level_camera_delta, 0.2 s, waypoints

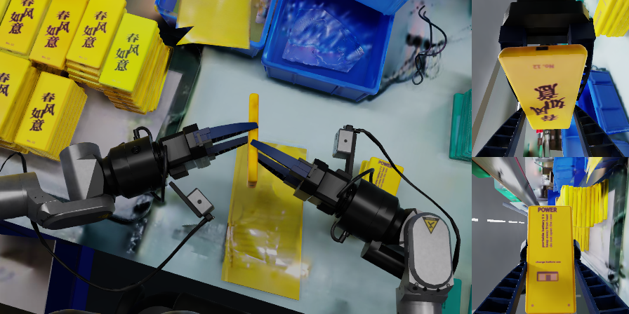R 34 779 174, -86 0 52, 0 100 0, 64. L 20 779 210, 95 0 32, 0 100 -1, 63. Camera 1013, 0 98 21, 100 0 0

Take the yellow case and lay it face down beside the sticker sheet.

R499500499500500500487 L500500500500500500532
